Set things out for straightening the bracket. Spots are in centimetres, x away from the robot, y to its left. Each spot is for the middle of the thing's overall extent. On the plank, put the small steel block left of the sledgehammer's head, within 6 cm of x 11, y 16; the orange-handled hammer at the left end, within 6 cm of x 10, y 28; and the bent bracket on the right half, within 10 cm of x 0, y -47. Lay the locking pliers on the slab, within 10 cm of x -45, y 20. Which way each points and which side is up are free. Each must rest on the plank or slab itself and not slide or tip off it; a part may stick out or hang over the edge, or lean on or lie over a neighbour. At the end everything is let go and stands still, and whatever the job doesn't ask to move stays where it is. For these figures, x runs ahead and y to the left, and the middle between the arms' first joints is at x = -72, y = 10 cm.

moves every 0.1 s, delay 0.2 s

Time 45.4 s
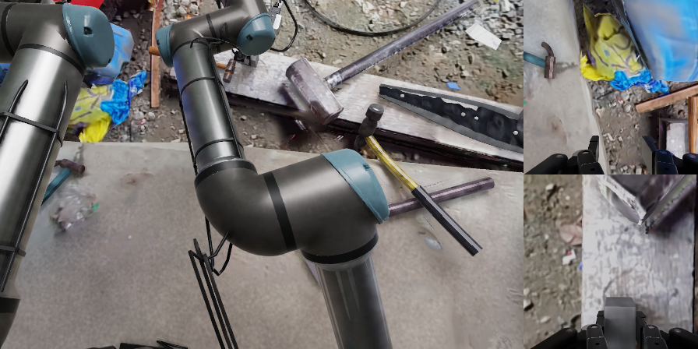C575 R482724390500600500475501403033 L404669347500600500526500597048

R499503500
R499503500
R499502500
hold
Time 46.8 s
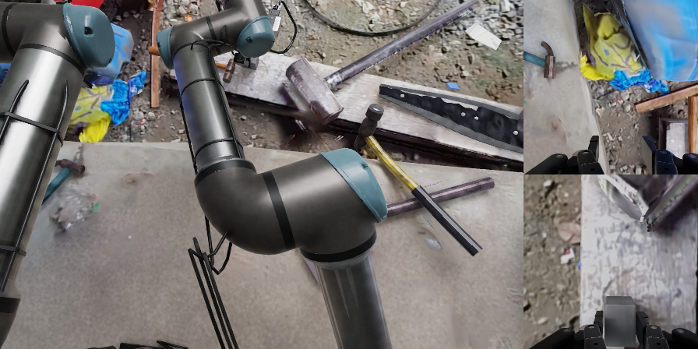C575 R482725390500600500475500403052 L404669347500600500526500597048

R503460495
R505441491
R513431471
R522428452500499500500
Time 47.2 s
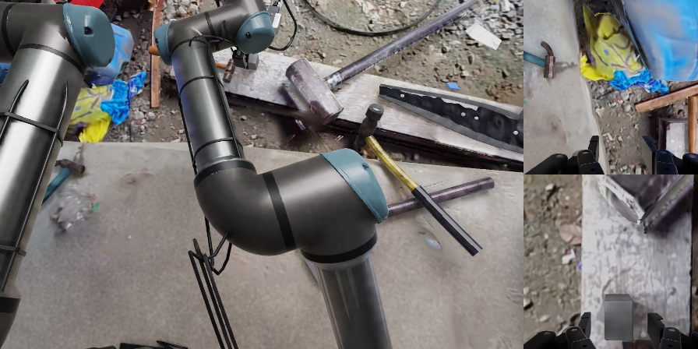C575 R482719389500600500475500403063 L404669347500600500526500597048

R532442429500498500485
R540457412500497500485
R544473401500497500485
R547485394500497500490
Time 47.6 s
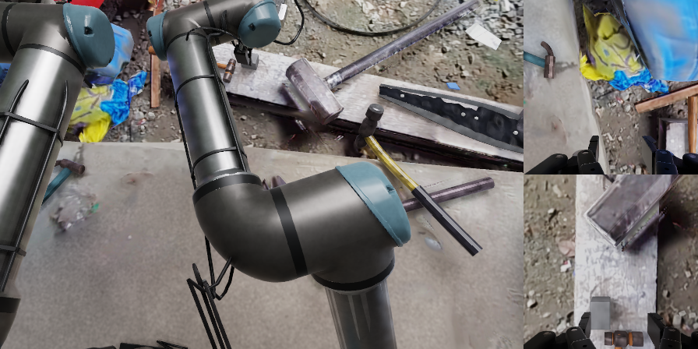C575 R487703378500600500476500403063 L404669347500600500526500597048

R549493391500497500500
R549497389500497500500
R549499389500497500500
R549500389500496500500
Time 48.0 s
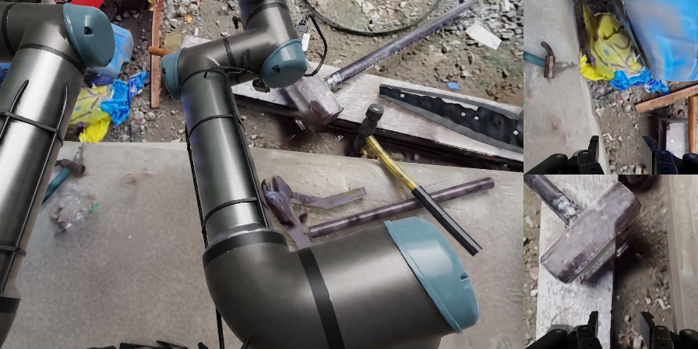C575 R499699353500600500479500402048 L404669347500600500526500597048

R549503389500496500500
R549505389500497500500
R548513390500497500500
R548520392
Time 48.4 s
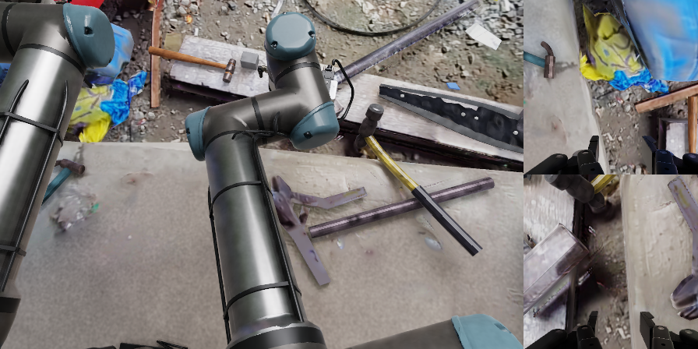C575 R511699327500600500482500402048 L404669347500600500526500597048

R543528403
R538535413
R529534432
R522531448
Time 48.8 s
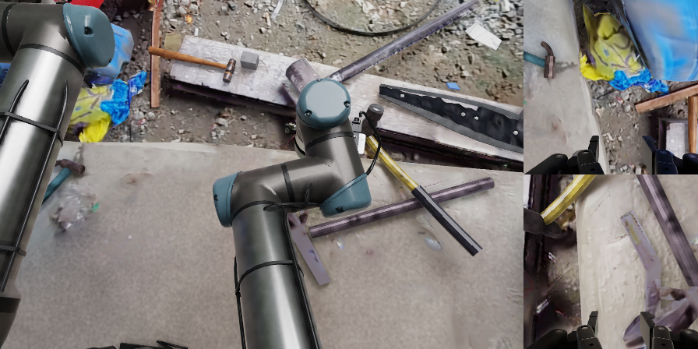C575 R523704303500600500483500401048 L404669347500600500526500597048

R515522466
R509514479
R505507489
R503503494
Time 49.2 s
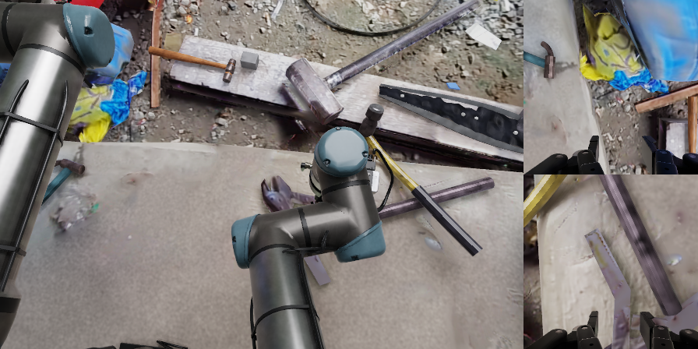C575 R528711291500600500483500401048 L404669347500600500526500597048

R501502497
R501501498
hold
hold
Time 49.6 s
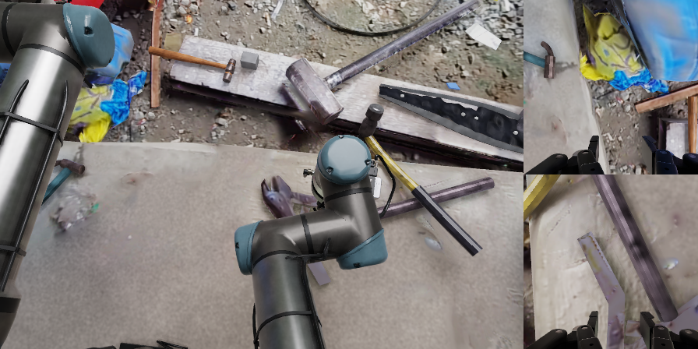C575 R528712290500600500483500401048 L404669347500600500526500597048

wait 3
R498508501
R496516501
R495529501
R494541501
R496541501
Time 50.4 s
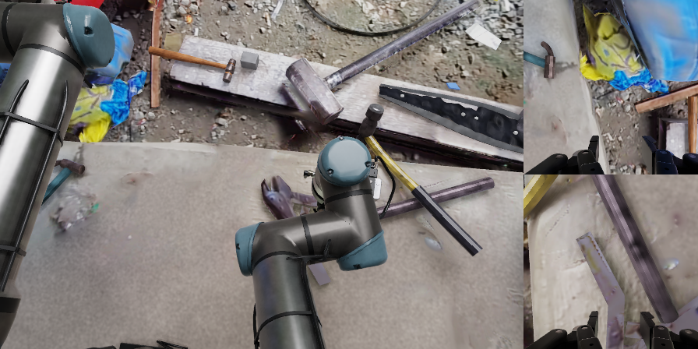C575 R528714290500600500483500401048 L404669347500600500526500597048

R497538500
R498530500
R499523500
R499515500500500500460
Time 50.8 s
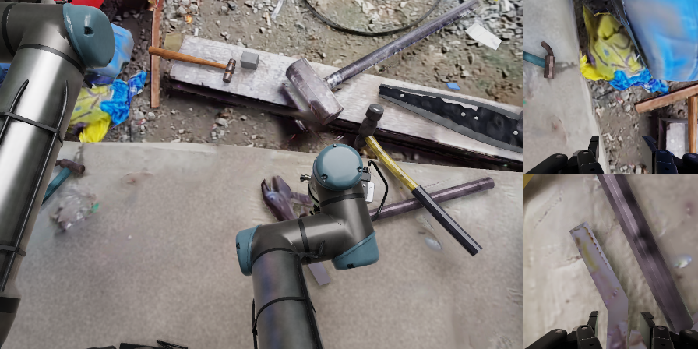C575 R527723290500600500483500401048 L404669347500600500526500597048

R499509500500500500460
R500505500500500500460
R500502500
R500501500500500500464
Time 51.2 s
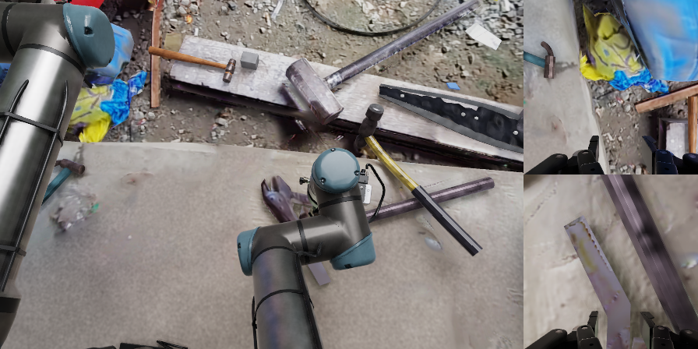C575 R527726290500600500483500401036 L404669347500600500526500597048

R500500499499500500476
R500500499499500500476
R500500499499500500476
R496494498
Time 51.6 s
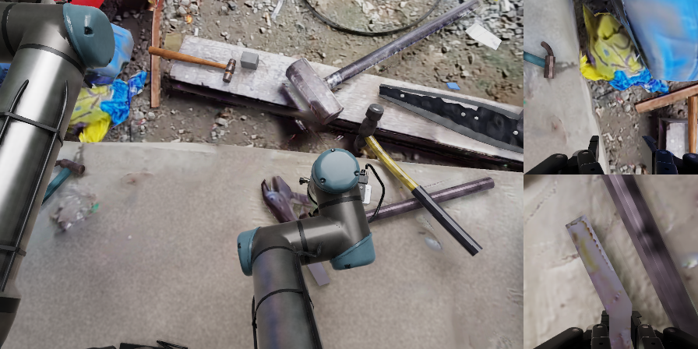C575 R527727290500600500483500401025 L404669347500600500526500597048

R493489498
R487476497
R482465497
R482463497
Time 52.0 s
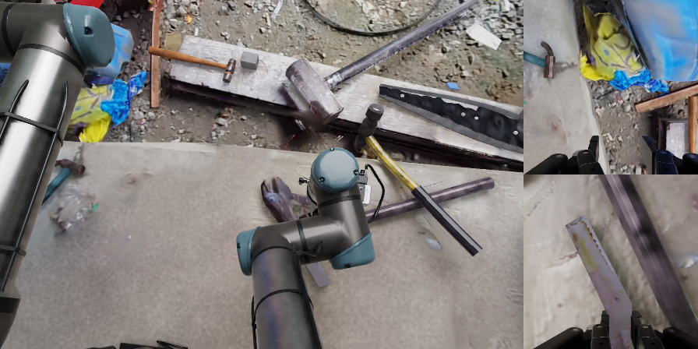C575 R526725289500600499483499401025 L404669347500600500526500597048

R483464497
R488474498
R492482499
R495489500
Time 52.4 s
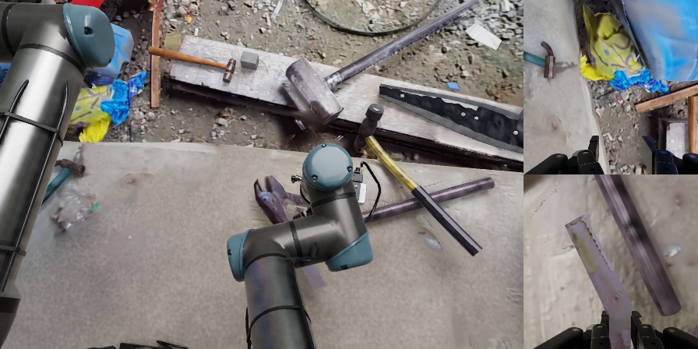C575 R522717288500600499483499401025 L404669347500600500526500597048

R497494500
R498496501
R499498501
R499498501
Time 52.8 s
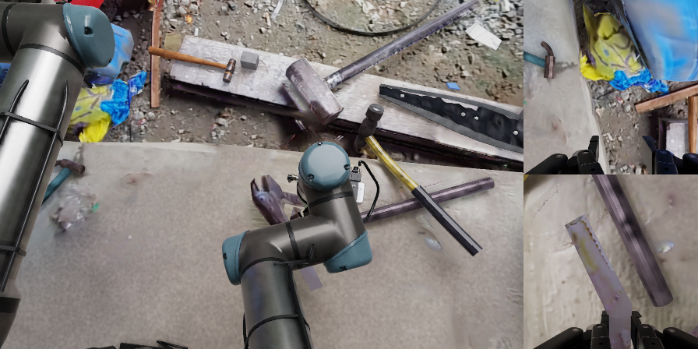C575 R521715288500600499483499401025 L404669347500600500526500597048

hold
hold
hold
hold
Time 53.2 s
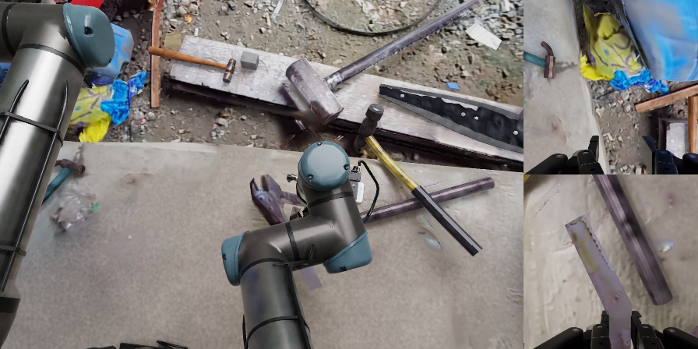C575 R521714288500600500483500401025 L404669347500600500526500597048

hold
R493494497
R486487494
R467481484
R449476476
R428479466
R412483458
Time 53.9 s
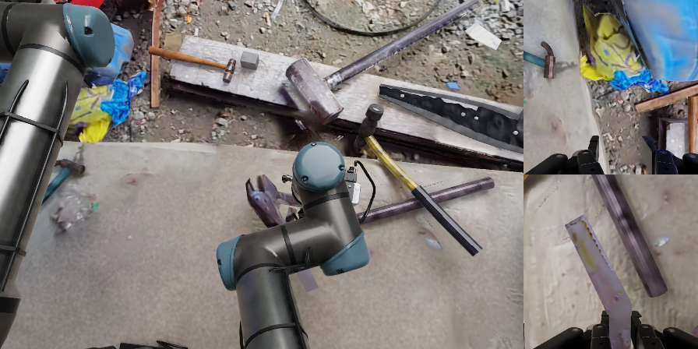C575 R516711286500600500483500401025 L404669347500600500526500597048

R401491453
R395497450
R398509450
R403520452
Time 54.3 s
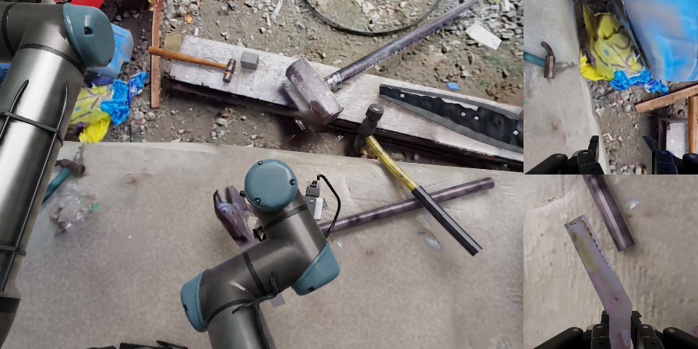C575 R494707276500600500483500401025 L404669347500600500526500597048

R423530461
R441537470
R461540479
R476541487
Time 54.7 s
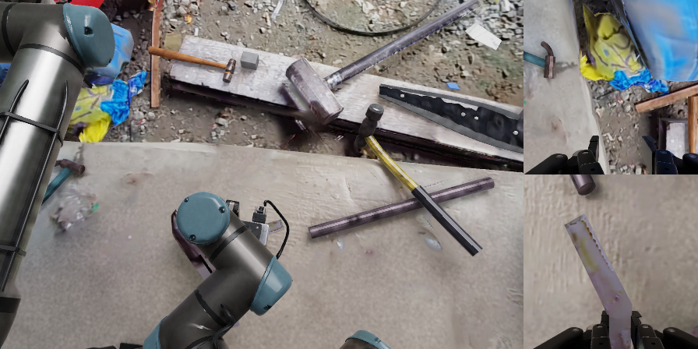C575 R473712266500600500483500401025 L404669347500600500526500597048

R487538492
R494535495
R498525497
R500517498
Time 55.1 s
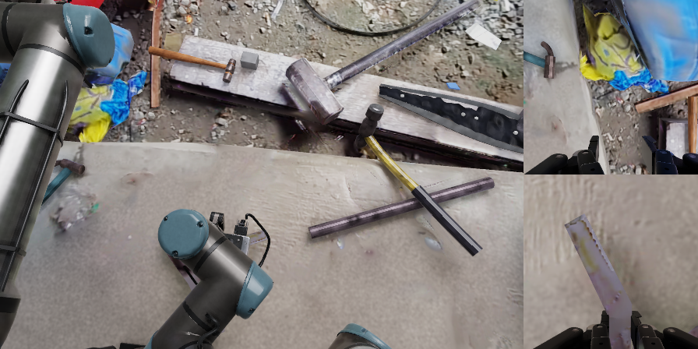C575 R467721263500600500483500401025 L404669347500600500526500597048

R501510499
R501506499
R501503499
R501502499
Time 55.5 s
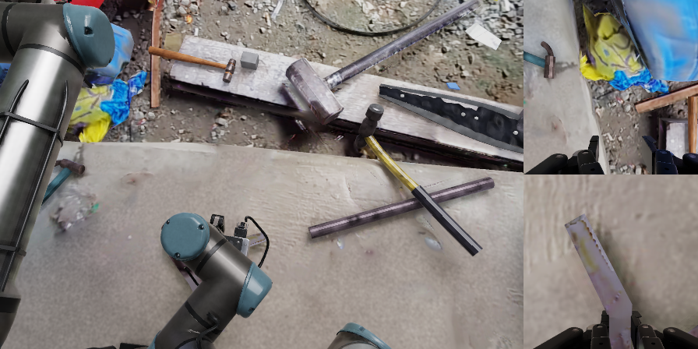C575 R466725263500600500483500401025 L404669347500600500526500597048

hold
hold
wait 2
R500499500500500500523
R500498500500500500523
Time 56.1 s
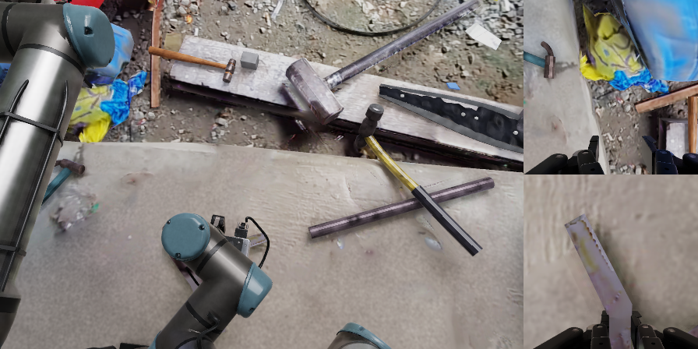C575 R467725262500600500483500401025 L404669347500600500526500597048

R500498500500500500524
R500497500500500500523
R499488501501500500519
R499481501501500500505
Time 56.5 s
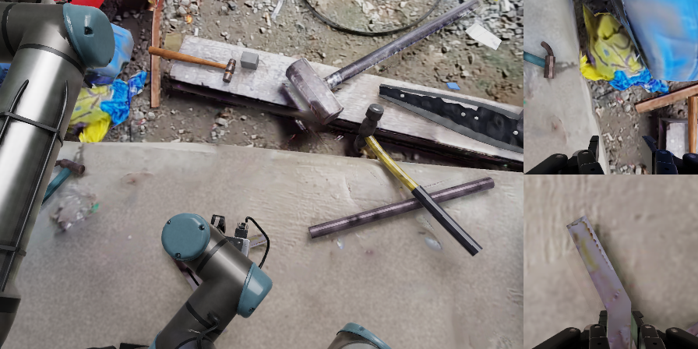C575 R467725262500600499483500401043 L404669347500600500526500597048

R503460500
R507443500
R517431499
R527424498
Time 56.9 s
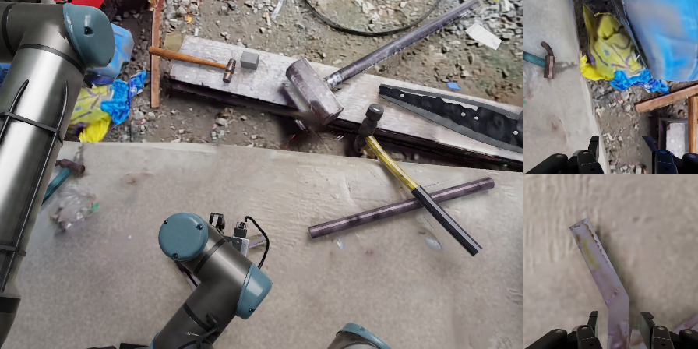C575 R467719262500600500483500401048 L404669347500600500526500597048

R531435497
R532447497
R524465498
R516479499
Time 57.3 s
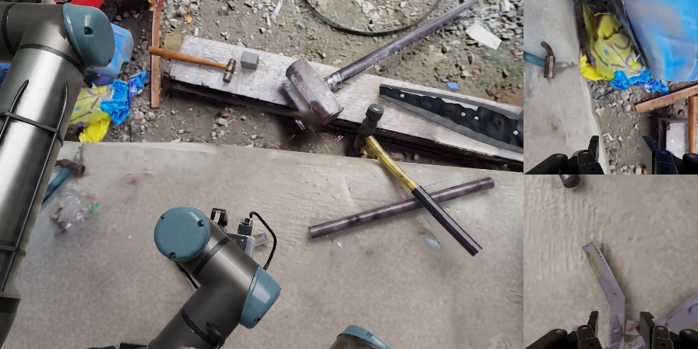C575 R473702262500600500483500401048 L404669347500600500526500597048

R509489500
R505495500
R503498500
hold
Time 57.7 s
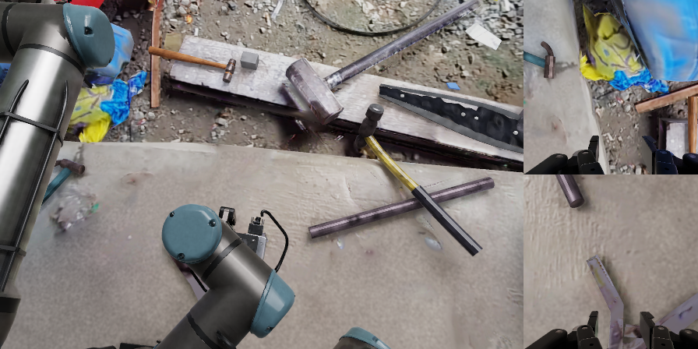C575 R476697261500600500483500401048 L404669347500600500526500597048

hold
hold
hold
hold
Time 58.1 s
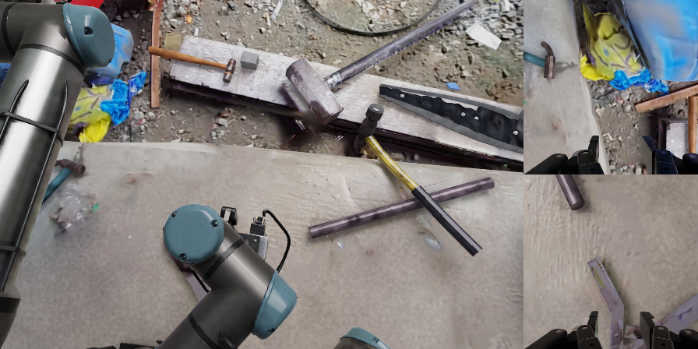C575 R477697261500600500483500401048 L404669347500600500526500597048

hold
hold
hold
hold
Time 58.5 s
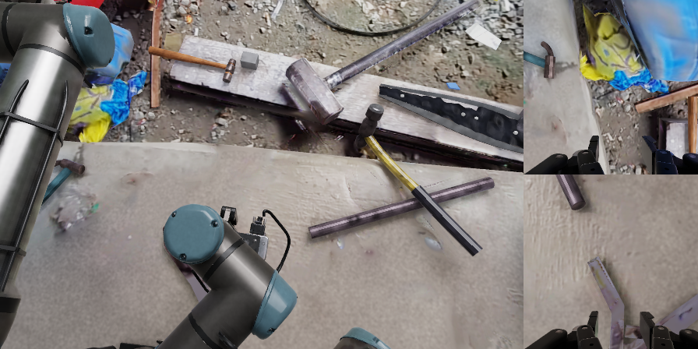C575 R477697262500600501483501401048 L404669347500600500526500597048

hold
hold
hold
hold
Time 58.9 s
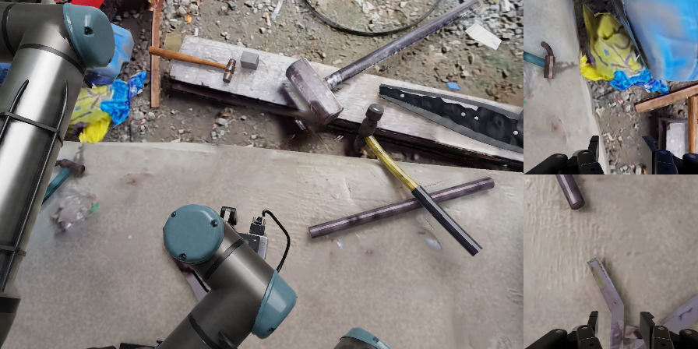C575 R477697261500600500483500401048 L404669347500600500526500597048

hold
hold
hold
hold
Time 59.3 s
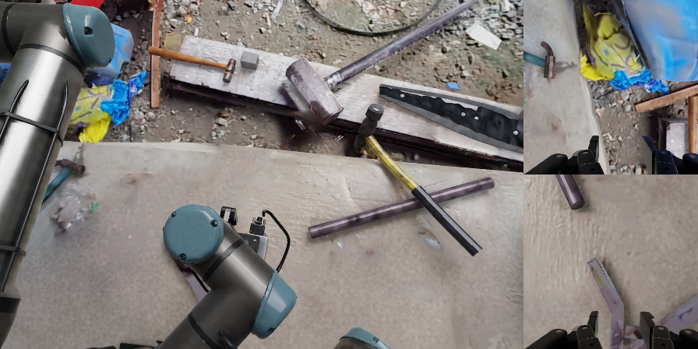C575 R477697261500600500483500401048 L404669347500600500526500597048

done
